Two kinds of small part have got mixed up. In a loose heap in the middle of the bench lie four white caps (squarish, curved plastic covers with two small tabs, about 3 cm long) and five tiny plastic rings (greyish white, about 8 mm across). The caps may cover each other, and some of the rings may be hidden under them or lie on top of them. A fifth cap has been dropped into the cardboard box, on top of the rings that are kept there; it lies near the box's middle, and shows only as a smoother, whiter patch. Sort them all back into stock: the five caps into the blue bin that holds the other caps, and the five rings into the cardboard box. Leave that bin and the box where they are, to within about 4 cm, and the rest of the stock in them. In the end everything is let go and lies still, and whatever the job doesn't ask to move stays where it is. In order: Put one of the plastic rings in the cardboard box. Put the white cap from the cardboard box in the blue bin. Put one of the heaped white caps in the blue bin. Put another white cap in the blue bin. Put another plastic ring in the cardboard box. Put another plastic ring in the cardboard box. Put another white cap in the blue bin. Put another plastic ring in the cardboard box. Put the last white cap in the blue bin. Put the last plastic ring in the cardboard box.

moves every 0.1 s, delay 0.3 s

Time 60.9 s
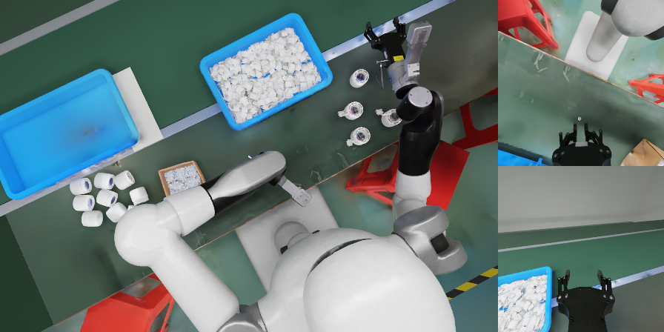C587 R594721362484526595599499517070e622744233 L512777261501600500440501420018e451674227

L500518499
L500512499
L500505501500500500487e504499503
L499503500500500501487e503497503
L498502499500500501494
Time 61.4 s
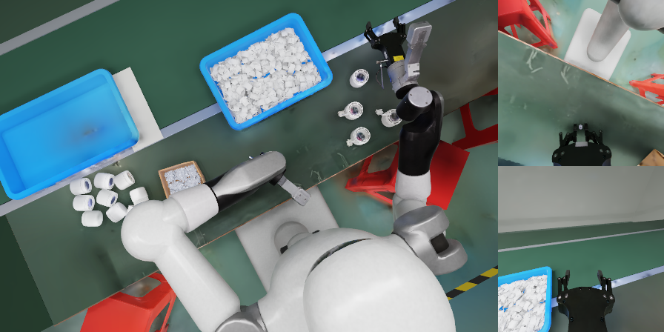C587 R594721362484526595599499517070e622744233 L513784261501600500440501420018e453678228

hold
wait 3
L496493500
L493486499
L478475496
L464468492
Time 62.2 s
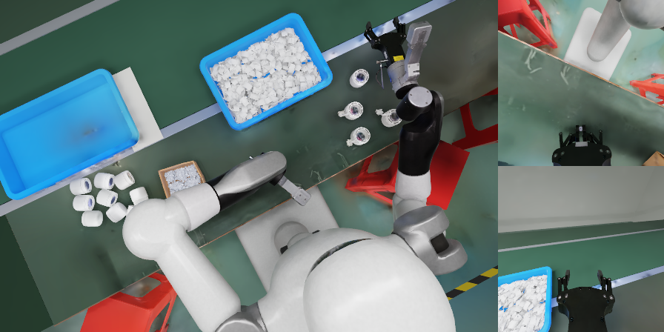C587 R594721362484526595599499517070e622744233 L513784261500600500440500420007e452676227

L449468490
L443472487
L438477487
L437480487
L436486486
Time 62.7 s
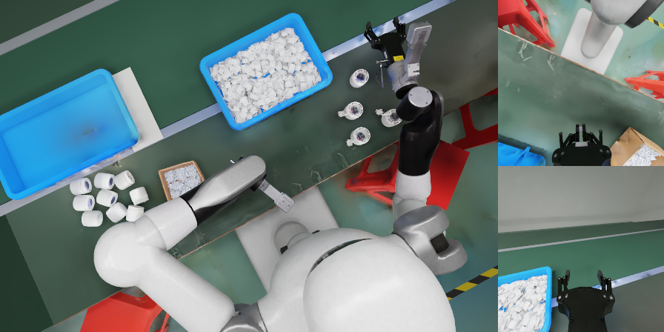C587 R594721362484526595599499517070e622744233 L493771256500600500439500421007e440667214

L436490485
L439501485
L442510487
L459520490
L474526494
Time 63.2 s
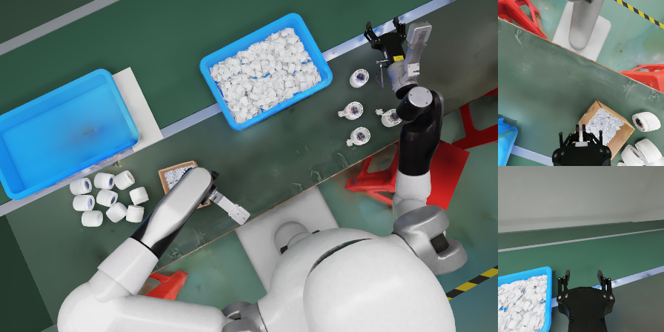C587 R594721362484526595599499517070e622744233 L462766249500600501439500421007e428662191

L489522495e496520496
L496515497e497519497
L501508499
L501502500
L500499501
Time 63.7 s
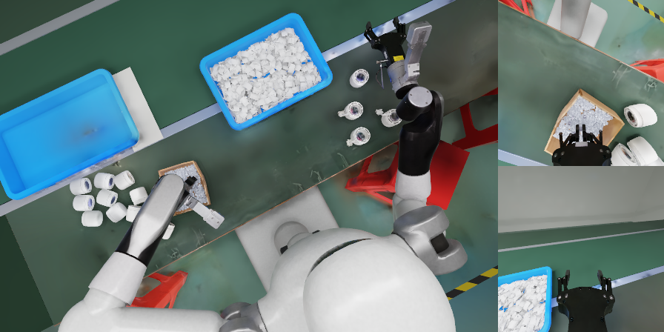C587 R594721362484526595599499517070e622744233 L449776246500600501440500420007e425667184

hold
L500500501500500500510
L500500501500500500510
L500494501500500500508
L501489500
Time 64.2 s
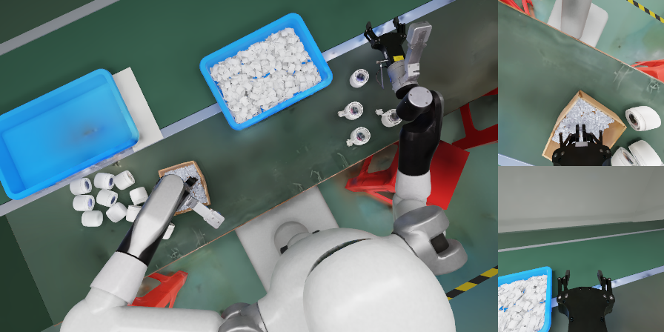C587 R594721362484526595599499517070e622744233 L449777246500600500440500420009e425668183

L502476499500500500540
L503466496500500500540
L505460494501500500540
L508459489501500500522
L509465487501500500510
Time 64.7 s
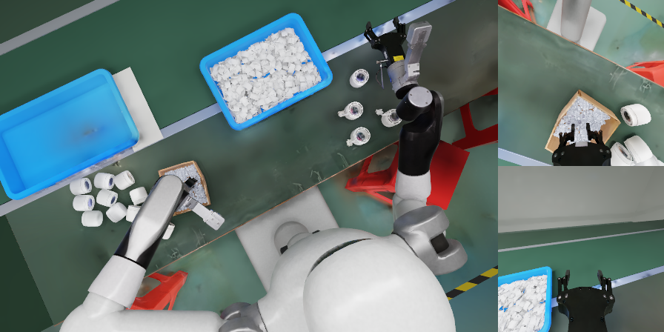C587 R594721362484526595599499517070e622744233 L450768245500600499440499420047e424666179

L509472487
L507482491
L504489495
L502495497e501493497
L501498499e501493499
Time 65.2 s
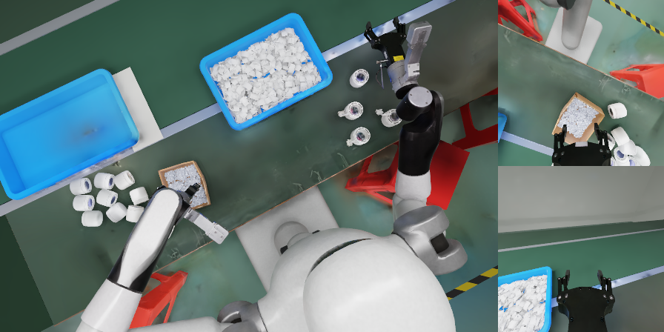C587 R594721362484526595599499517070e622744233 L454753238500600500440500420068e424663170

hold
hold
hold
hold
hold
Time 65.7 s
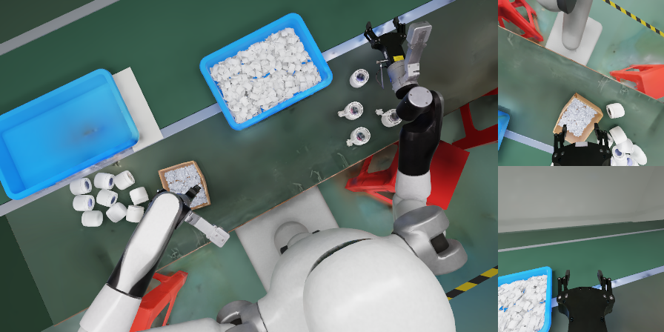C587 R594721362484526595599499517070e622744233 L454751238500600500440500420068e424661169

hold
hold
hold
hold
hold
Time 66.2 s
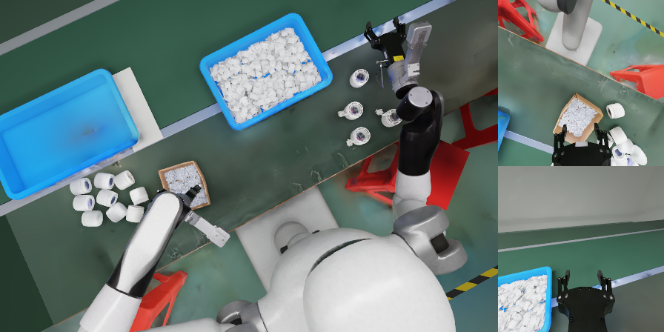C587 R594721362484526595599499517070e622744233 L454751238500600500440500420068e424661169

hold
hold
hold
hold
hold
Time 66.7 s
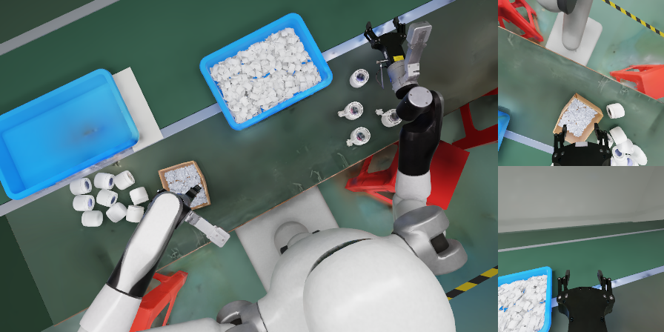C587 R594721362484526595599499517070e622744233 L454751238500600500440500420068e424661169

done
